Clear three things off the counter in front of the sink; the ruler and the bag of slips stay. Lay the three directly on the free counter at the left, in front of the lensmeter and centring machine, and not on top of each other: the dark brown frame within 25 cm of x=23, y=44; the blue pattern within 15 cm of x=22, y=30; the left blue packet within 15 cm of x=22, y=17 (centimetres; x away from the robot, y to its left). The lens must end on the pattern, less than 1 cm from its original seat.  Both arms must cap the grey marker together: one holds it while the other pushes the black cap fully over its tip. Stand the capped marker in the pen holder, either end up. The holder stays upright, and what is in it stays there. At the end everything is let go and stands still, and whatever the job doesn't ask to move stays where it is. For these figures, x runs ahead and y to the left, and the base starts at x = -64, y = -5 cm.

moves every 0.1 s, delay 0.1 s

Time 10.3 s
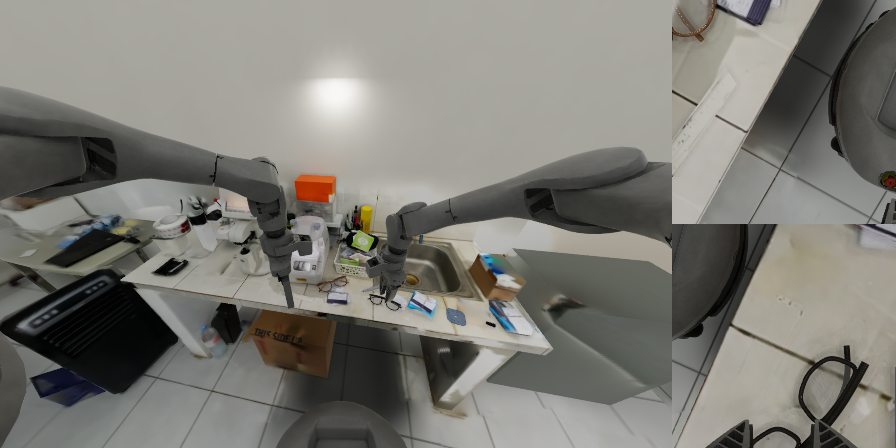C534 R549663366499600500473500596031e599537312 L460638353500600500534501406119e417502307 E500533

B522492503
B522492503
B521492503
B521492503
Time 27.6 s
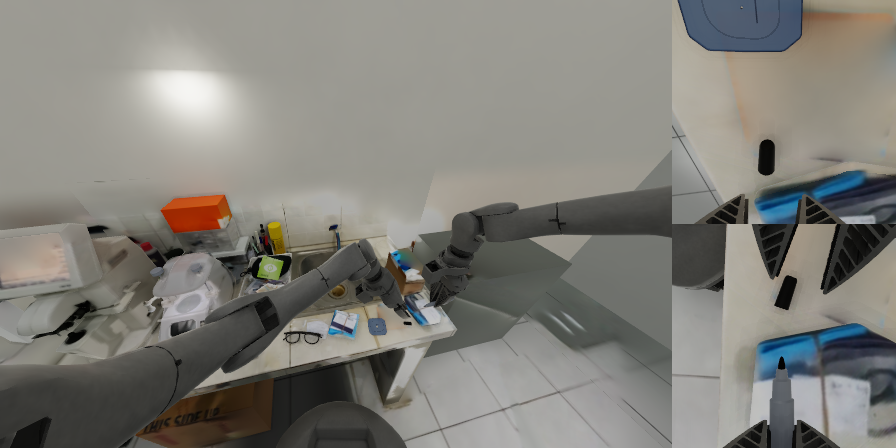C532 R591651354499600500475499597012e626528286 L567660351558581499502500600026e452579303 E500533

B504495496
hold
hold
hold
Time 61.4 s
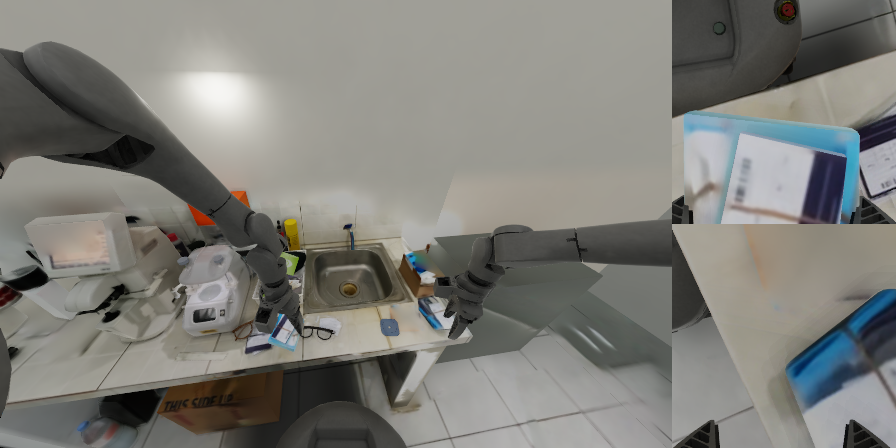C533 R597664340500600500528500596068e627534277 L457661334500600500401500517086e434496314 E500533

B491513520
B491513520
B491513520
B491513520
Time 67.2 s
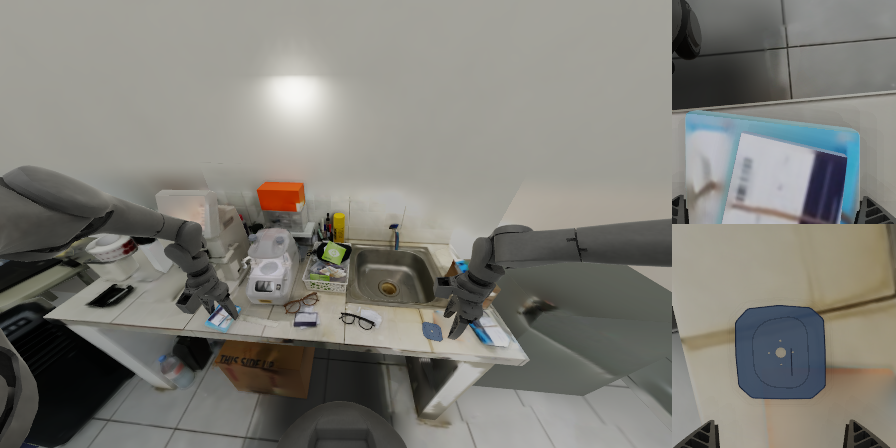C533 R600666341500600500528500596068e629536278 L391677358501600501402501518095e410526312 E500533

L499501498
hold
hold
hold
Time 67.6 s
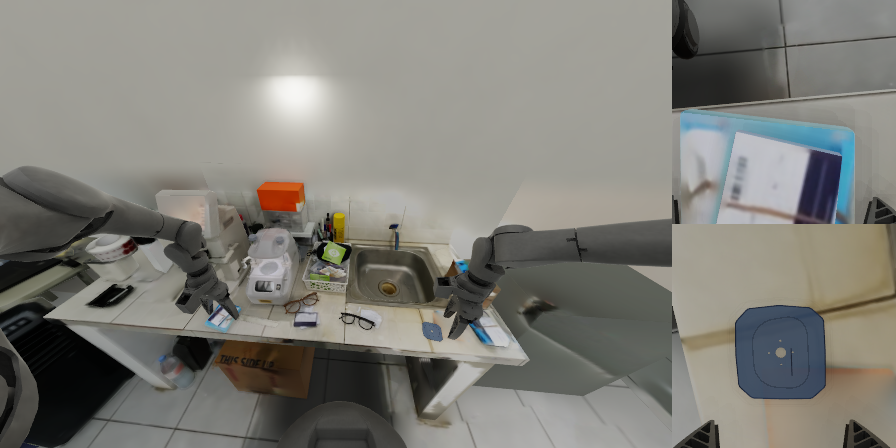C533 R600666341500600500528500596068e629536278 L391677358501600501402501518101e410524311 E500533

L501491499
L501482500
L502466502
L504456502
L527460502501496501495
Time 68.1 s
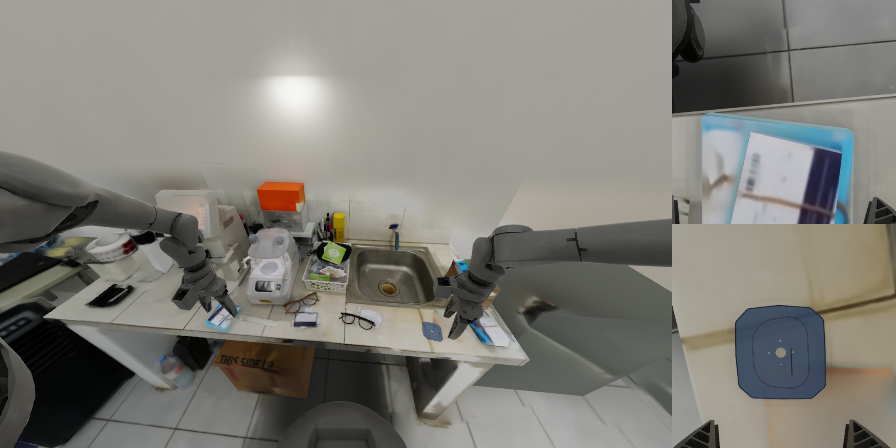C533 R600666341500600500528500596068e629536278 L392667357501600500402501518101e408518309 E500533

L549469502501491500495
L561477500500490499494
L560481500500491500495
L562483501500492501494e502491499
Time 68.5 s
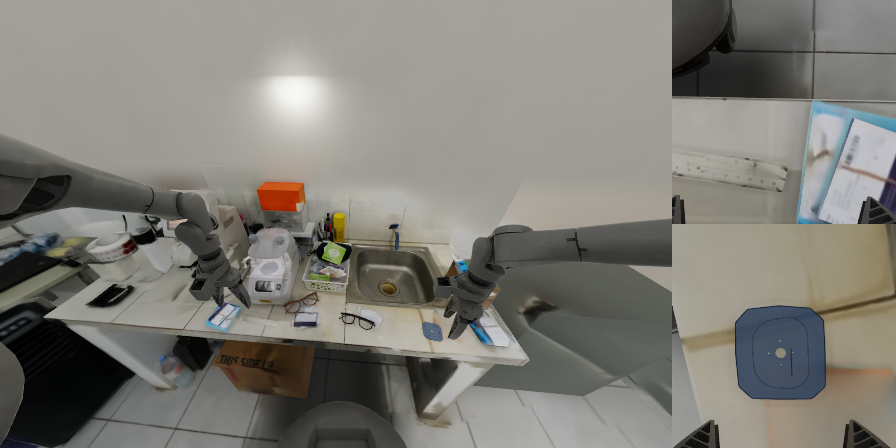C533 R600666341499600500528500596068e629536278 L411658357501600500400501505093e407510306 E500533

L563484502501491501494e505493502
L561491497500490500494
L562492500500491500494
L564495503501488501494
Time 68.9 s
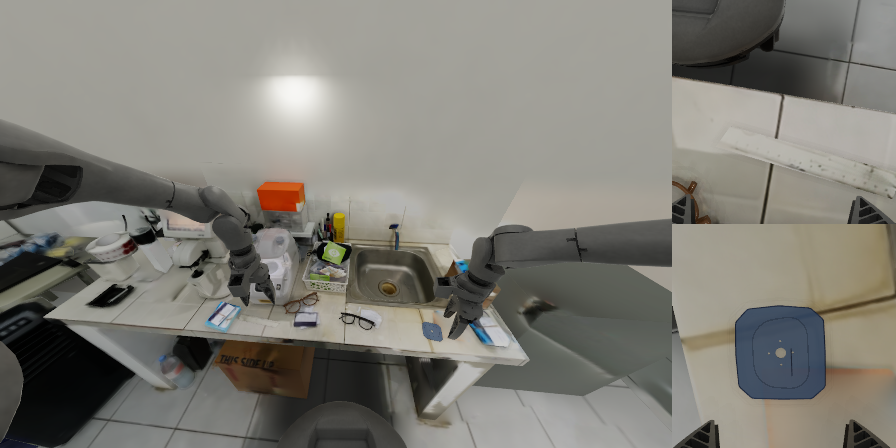C533 R600666341499600500528500596068e629536278 L439652356502600500401502489082e411507308 E500533

L563500500501485501494
L563506498500478501494e520510515
L562509498500473501494e522516516
L560516495499470501494
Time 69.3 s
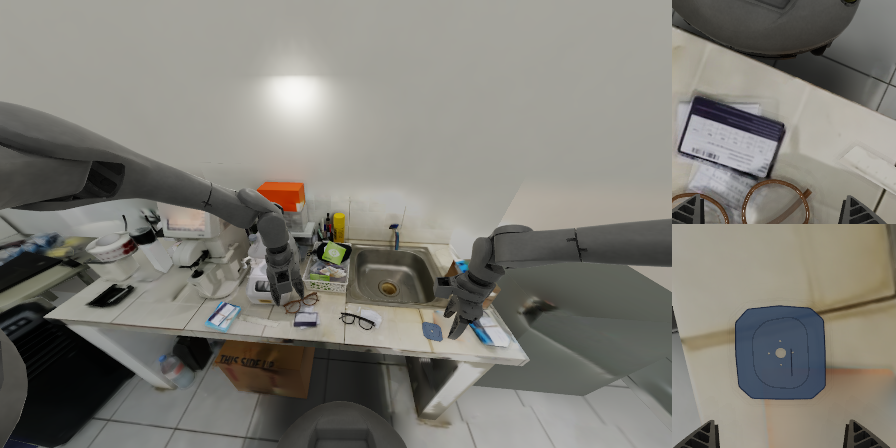C533 R600666341499600500528500596068e629536278 L466653357501600502409502459072e420509314 E500533

L560519495499470501494
L560522495500471501494
L559524495500471501494
L553522497500474501494
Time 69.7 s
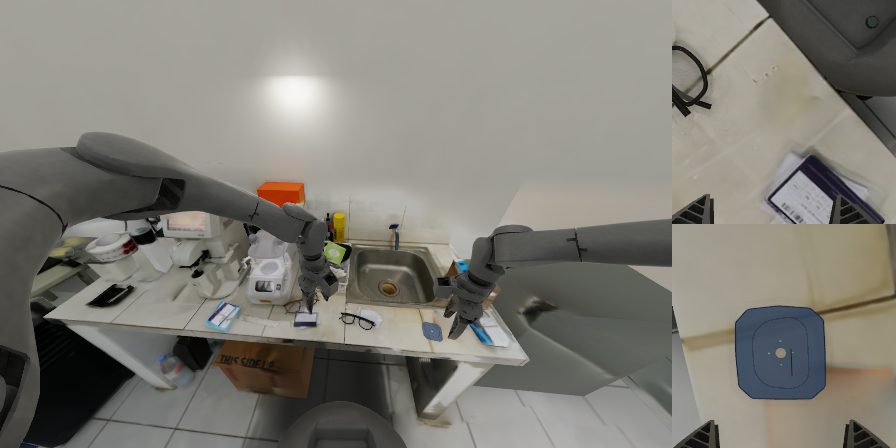C532 R600666341499600500528500596068e629536278 L490660356501600502434502425061e434518321 E500533

L548520497500477501494e538535509
L539516497500481501494e530531505
L530515494499484500495
L521511497499489500500
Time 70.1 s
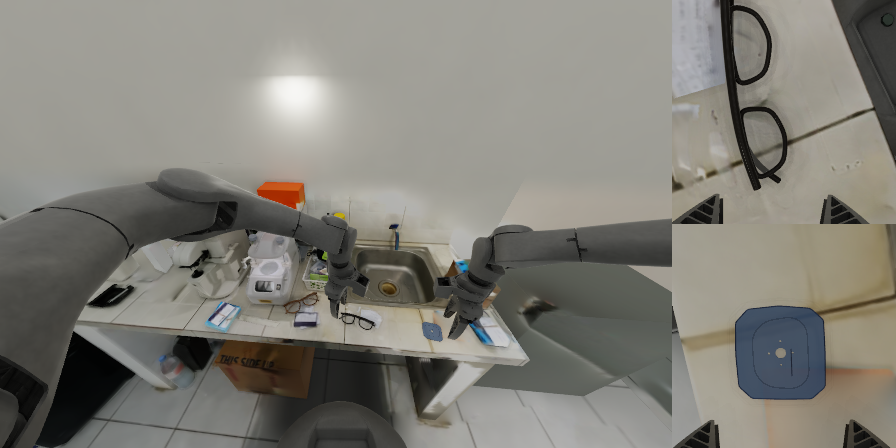C532 R600666341499600500528500596068e629536278 L506665355500600502458501409052e446528323 E500533

L515507499500493500500
L509503500500497500500
L504501500
hold
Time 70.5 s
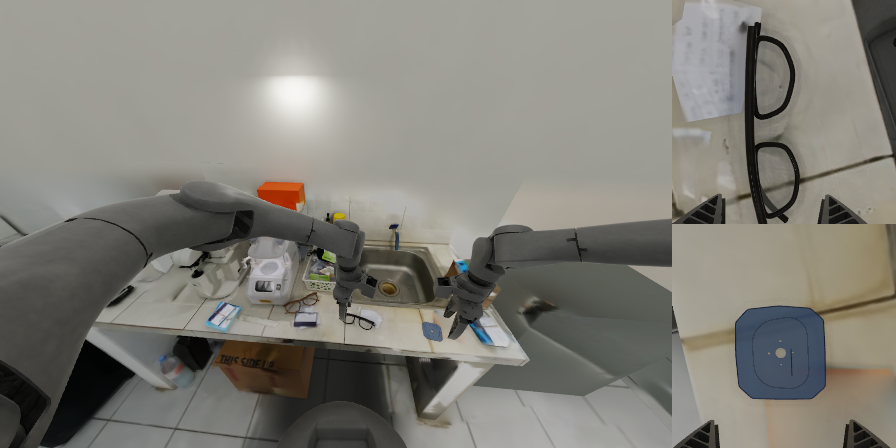C532 R600666341499600500528500596068e629536278 L510667355499600502463501407051e451532323 E500533

hold
hold
L508504498
L515508496499499500500
L513517495
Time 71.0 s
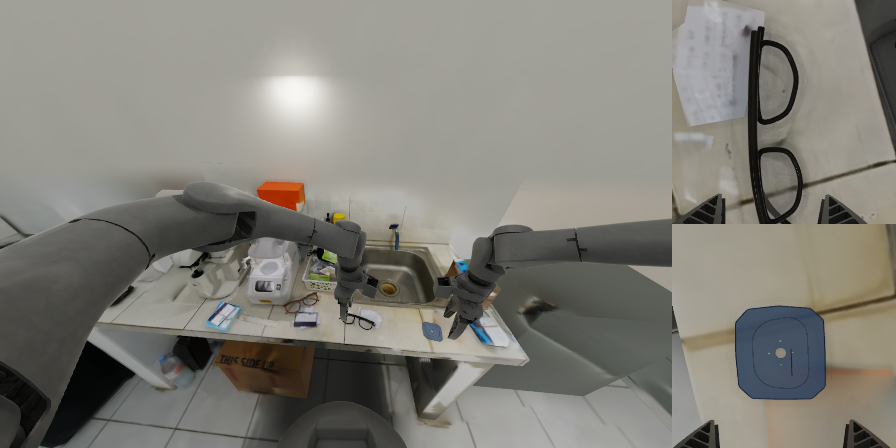C532 R600666341499600500528500596068e629536278 L513669355500600501464501407051e453534323 E500533

L509523496
L504521498
L502516500
L500510502
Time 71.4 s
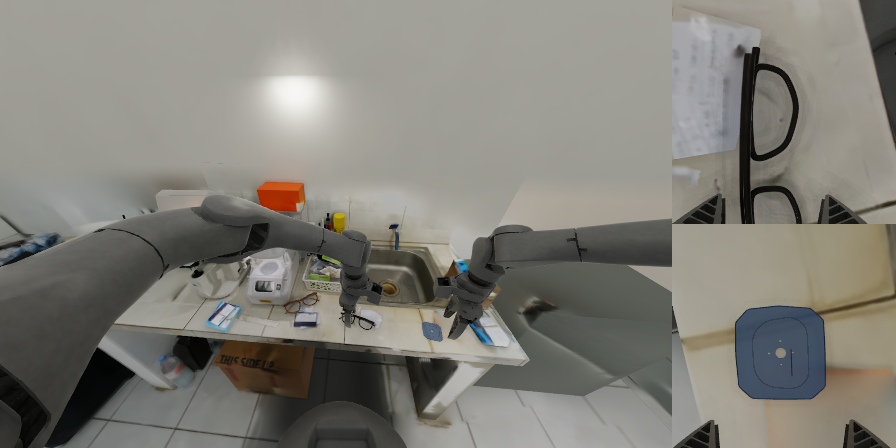C532 R600666341499600500528500596068e629536278 L515676353499600500465500406051e457538323 E500533

L500506502
L500503502500500500495
L500501502501500500495
L500500501501500500494
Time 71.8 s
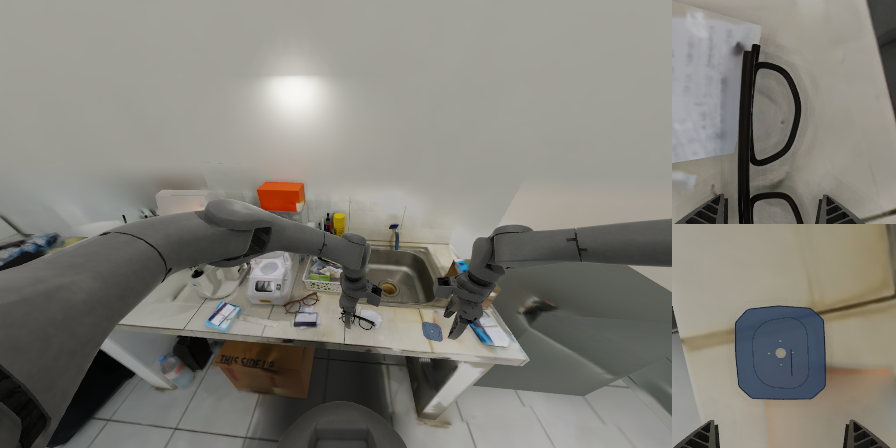C532 R600666341499600500528500596068e629536278 L515677353500600500465500406046e458540322 E500533

L500500501500500500494
L500500502500500500494
L500500501500500500494
L500500500500501500494
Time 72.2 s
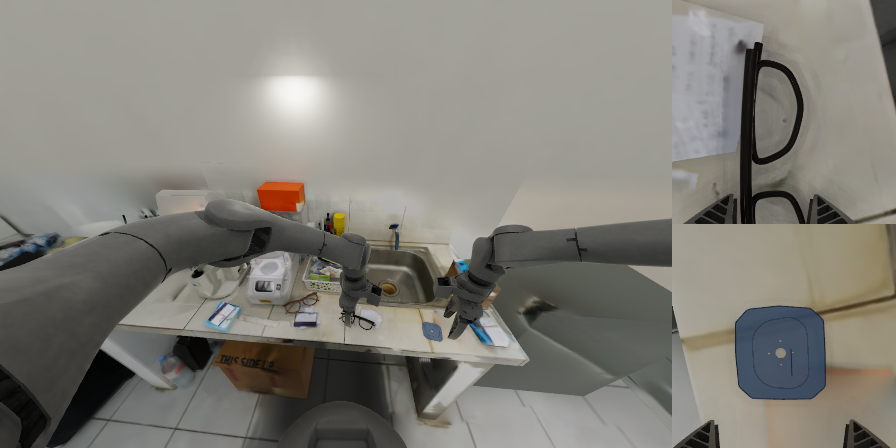C532 R600666341499600500528500596068e629536278 L515677354499600500465500406036e458540322 E500533

L500500500500500500494
L500500499500500500494
L500500500500500500494
L500500500500500500494
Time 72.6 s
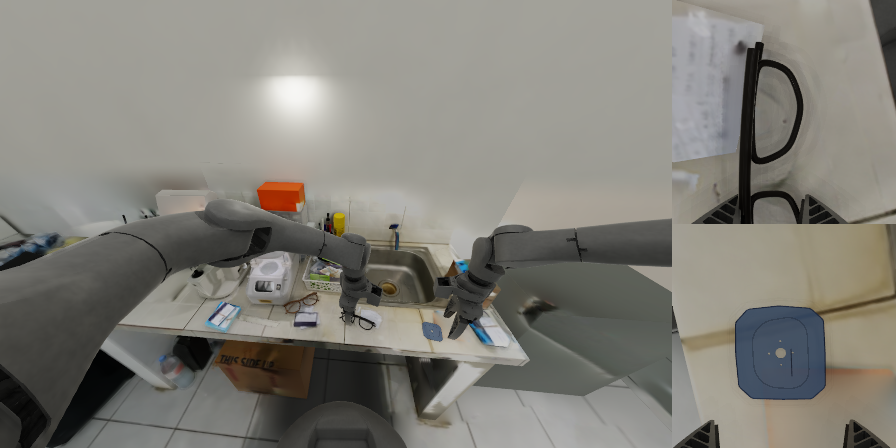C532 R600666341499600500528500596068e629536278 L515677353499600500464500407029e458540322 E500533

L500500500500500500495
L500500500500500500495
L500500500500500500507
hold
